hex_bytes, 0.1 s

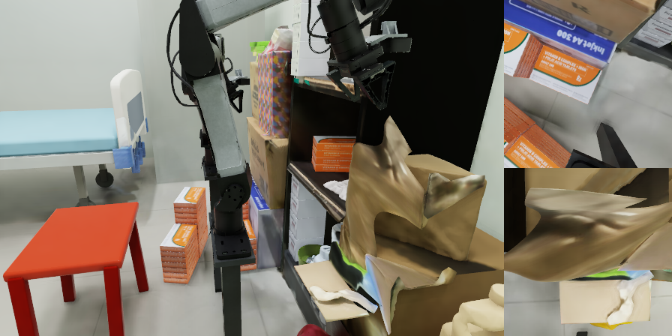R 222 79 629, 44 89 9, 17 1 -99, 98. L -72 186 1199, 35 90 24, 59 -1 -81, 85. Camera 913, 0 33 94, 100 0 0

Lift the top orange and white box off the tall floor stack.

8008008008008008000007D77A682B8147ED7DF25D
